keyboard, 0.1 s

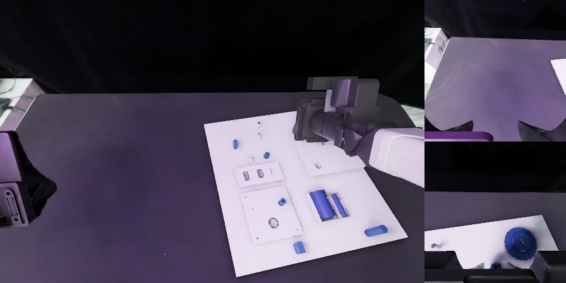R 251 458 335, -2 65 76, 100 -1 4, 37. L -258 277 97, -8 68 73, 100 2 9, 73. Camera 491, 1 84 55, 100 -1 0

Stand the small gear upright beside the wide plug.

R> f1 s1 x1
